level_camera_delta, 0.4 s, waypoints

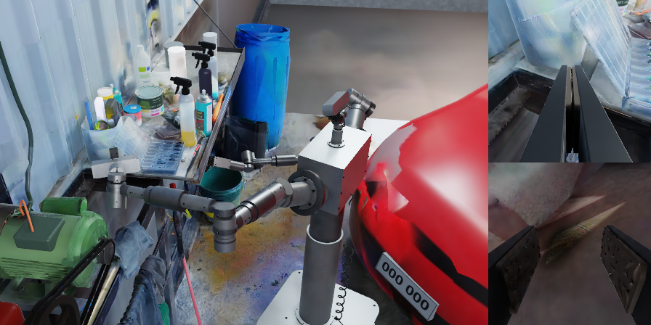R -237 1233 1845, -87 -40 -27, 45 -46 -77, 44. L -449 952 1407, -26 39 88, 96 0 29, 0. Base. Camera 1062, 0 56 83, 100 0 0

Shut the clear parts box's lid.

R500500500500500500501 L500500500 B507497490
